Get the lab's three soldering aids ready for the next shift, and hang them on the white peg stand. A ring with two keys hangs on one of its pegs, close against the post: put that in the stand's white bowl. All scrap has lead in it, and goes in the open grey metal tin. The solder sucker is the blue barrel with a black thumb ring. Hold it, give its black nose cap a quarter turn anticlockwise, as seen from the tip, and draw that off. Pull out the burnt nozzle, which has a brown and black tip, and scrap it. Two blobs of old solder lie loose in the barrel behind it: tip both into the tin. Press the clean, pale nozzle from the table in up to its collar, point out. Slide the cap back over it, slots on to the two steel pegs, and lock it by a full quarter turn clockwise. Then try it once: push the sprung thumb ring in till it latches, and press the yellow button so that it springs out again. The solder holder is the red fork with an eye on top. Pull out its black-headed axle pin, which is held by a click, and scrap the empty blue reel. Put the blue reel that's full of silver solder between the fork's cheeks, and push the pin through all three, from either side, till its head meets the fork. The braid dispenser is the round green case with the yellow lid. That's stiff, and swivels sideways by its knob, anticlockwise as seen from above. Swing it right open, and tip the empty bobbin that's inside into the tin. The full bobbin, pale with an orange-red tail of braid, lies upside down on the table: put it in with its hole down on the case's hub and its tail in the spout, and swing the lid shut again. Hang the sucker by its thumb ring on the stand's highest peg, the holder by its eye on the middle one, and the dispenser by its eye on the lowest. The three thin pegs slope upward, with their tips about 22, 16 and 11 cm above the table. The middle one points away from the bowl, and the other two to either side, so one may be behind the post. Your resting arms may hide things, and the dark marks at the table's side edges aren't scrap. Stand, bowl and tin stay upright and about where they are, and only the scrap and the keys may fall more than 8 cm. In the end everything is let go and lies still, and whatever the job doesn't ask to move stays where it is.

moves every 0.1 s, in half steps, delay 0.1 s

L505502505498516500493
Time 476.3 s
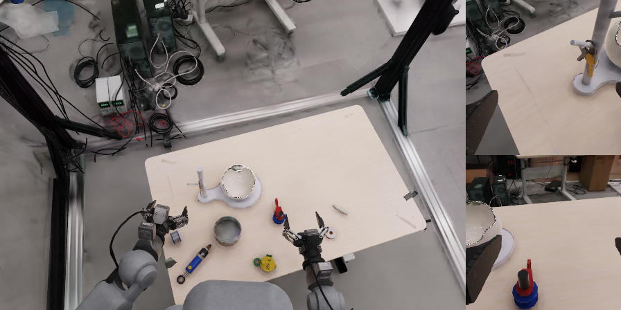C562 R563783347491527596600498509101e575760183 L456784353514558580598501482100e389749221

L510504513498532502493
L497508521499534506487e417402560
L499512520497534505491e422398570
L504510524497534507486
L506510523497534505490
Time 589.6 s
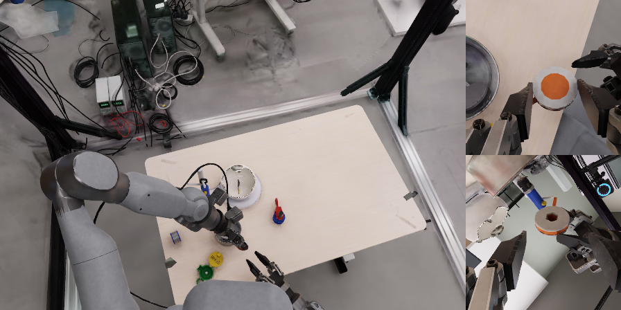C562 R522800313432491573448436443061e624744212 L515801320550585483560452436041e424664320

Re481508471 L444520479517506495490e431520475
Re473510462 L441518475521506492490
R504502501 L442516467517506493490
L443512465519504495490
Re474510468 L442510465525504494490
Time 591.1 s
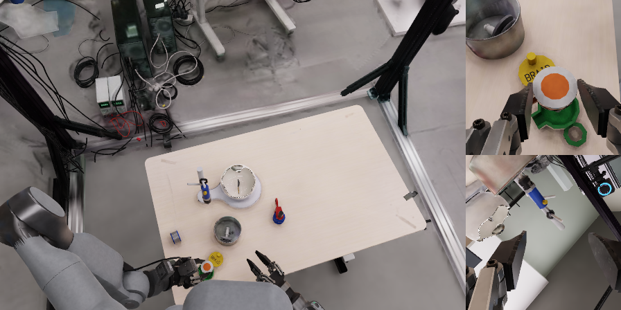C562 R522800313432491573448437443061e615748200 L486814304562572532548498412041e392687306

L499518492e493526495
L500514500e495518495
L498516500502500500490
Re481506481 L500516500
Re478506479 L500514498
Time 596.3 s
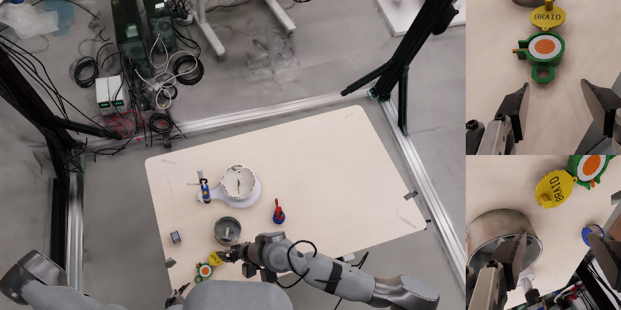C562 R499808318446581523420459456061e621745271 L477823289542562566584500446047e381728282

R481506507488500486479 L495514531500518500500
R474502514485500484464e451498581 L495518543502512502500
R479504520487502484474e453484585 L503520540502506502500
R479510522487502482472 L514514526e505506503
R472514517485502480483 L512510522e502510498
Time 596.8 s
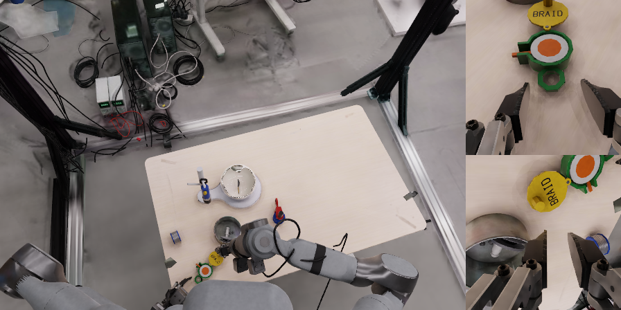C562 R494809319457589513415464462019e612745285 L478827295548563561578500438047e381723284

R482510515492500489492e458482556 L506508509500498500460
R496504513e492480526 L502504502500500500460
R509504507 L500502500500500500465
L500500500500500500474
L500500500500500500474
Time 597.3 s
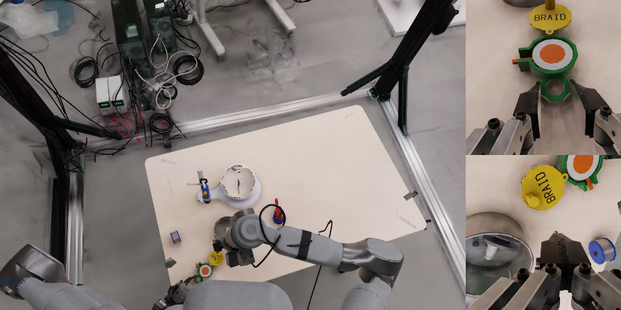C562 R491811321463592508413468464004e605743294 L479828297548562562578500438027e381724284

L500500500500500500474
L500488500
L500480500
Re503474520 L502474502
Re504466524 L504482501
R503500504 L502484502
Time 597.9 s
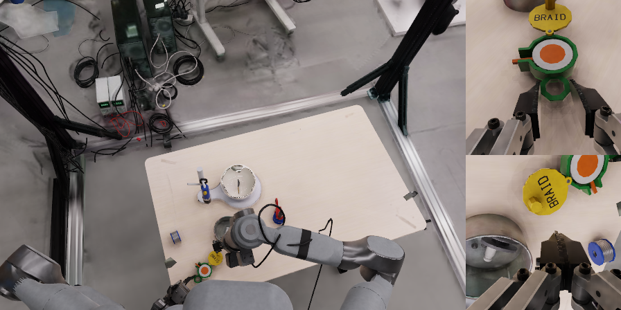C562 R491811321463592508413468463004e605741296 L479825297548562562579500438027e379722282

L502484500
L502480500
Re501472520 L504480501e487488484
Re502468522 L504480501
R505500505 L504486501
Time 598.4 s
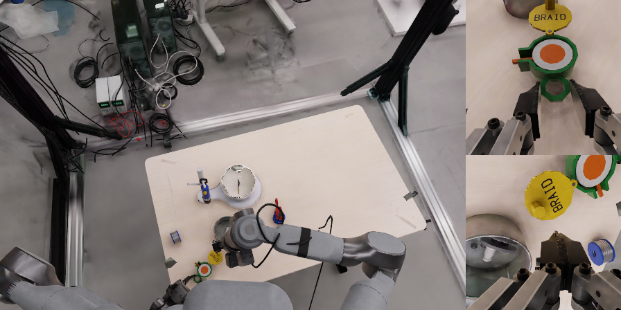C562 R491811321463592508413468464004e606738297 L479822297548563561578501438027e378720281

L504494499
L502496500
L502496502
L502496502
L502496502
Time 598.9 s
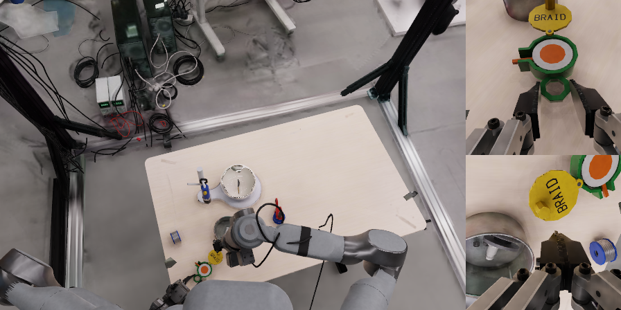C562 R491811321463592508413468464004e606737298 L479821297548562561578500438027e377719280

hold
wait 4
R498514500
R496530501
R501532496498500498500
R507524491
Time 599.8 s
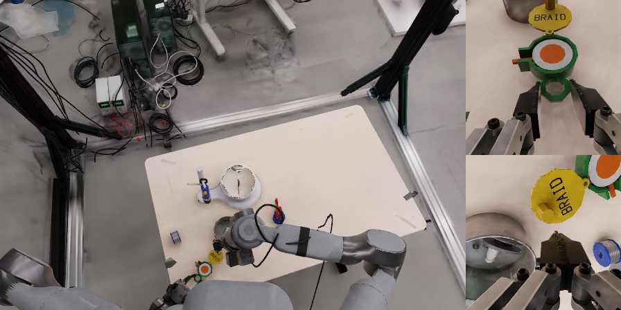C562 R491814321463592508412468464004e606737298 L479821297548562562578500438027e377719280

R510512488e508488501
R517506483e516482499
R521498482
R521498478
R518500473
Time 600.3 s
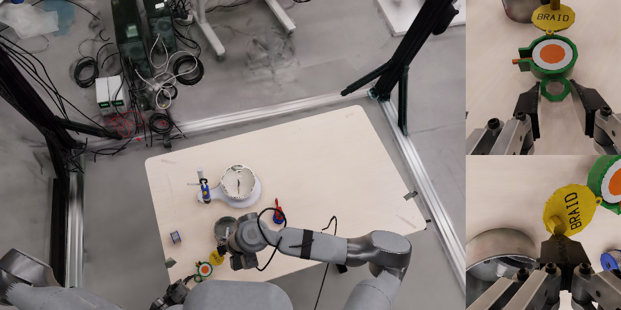C562 R496816318463593508412468464004e609735296 L479821297549562561578500438027e377719280

R517502467
R514502459
R509500458
R503500457
R499500458
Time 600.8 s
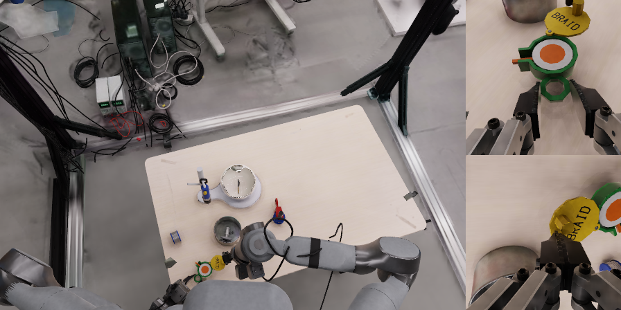C562 R499816312463593508412468465004e613735293 L479821297549562561578500438027e377719280

R493502457
R487502458
R481500459
R475498460
R470498466
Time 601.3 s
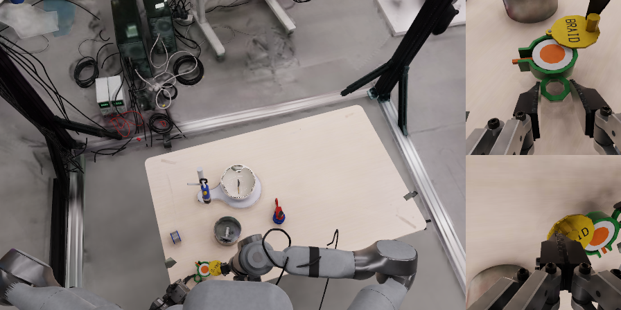C562 R497816303464593508412469465004e612737292 L479821297548562562578500438027e377719280

R468498469
R466498475
R464498478
R463500486
R464502492
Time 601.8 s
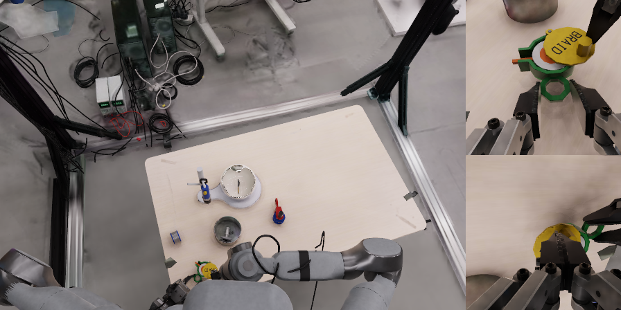C562 R490816298464593508412468464004e605741295 L479821297548562562578500438027e377719280

R467500499
R472500501e472498525
R475500506e474492525
R478500512
R485500509
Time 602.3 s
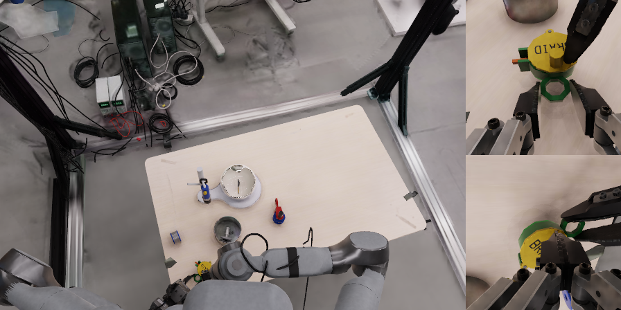C562 R483816298463593507412468464004e599742299 L479821297548562562579500438027e377719280

R492498503
R496496503 L504500497
R496496503 L504500497
R503490495 L504500497
R513484490 L504500497
R513466490
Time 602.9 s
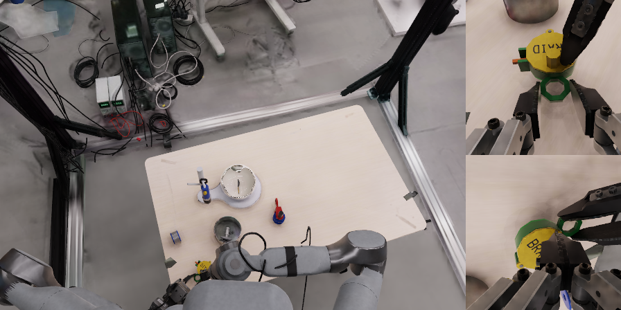C562 R483815298463593507412468464003e598741301 L479821297549562561578500438027e377719280

R509452492e505470519
R499464496e501474518
R502488500
R501500496
hold
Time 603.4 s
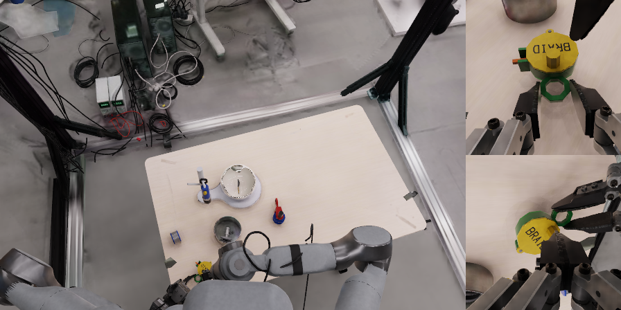C562 R484809297463593507412468464003e601737302 L479821297549562561578500438027e377719280

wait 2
R525500516504502499505 L496494513509502503490
R550500534508504497505 L494490523519506503490
R562500544510504496505 L490492528523508504490
R539498528506500499500 L491498520515504504490
R541496528508502499507 L493496519515506504490
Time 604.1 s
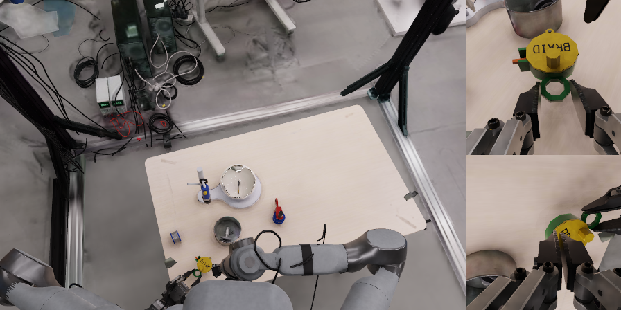C562 R493809304465593512411471465007e608734299 L478818301550555567576509436027e377720280

R551494536510504498506 L494492523521508503490
R561496539510504496500 L488494528523508504490
R541496528508502497500 L493498519515506504490
R541496526508504497507 L493498519515506504490
R552494534512504496507 L494492525519508505490
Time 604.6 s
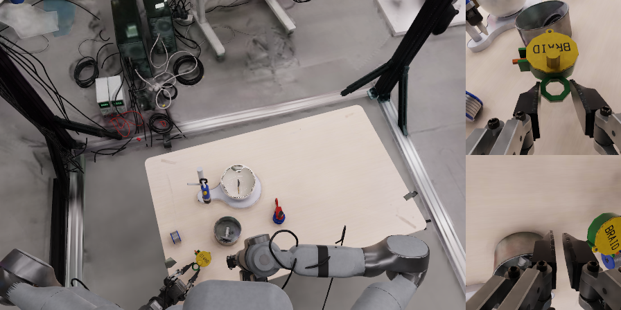C562 R505808312467592520409476466013e617728293 L477816307553545572571521433027e377720280

R563494540513504496505 L488494528521508507490e494498491
R542496523508502499500 L491496520515506504490e494498491
R542496523508504497508 L489498518513506506490
R552494534512504496508 L491494522519510507490
R561494539515506495506 L489492530522510509490
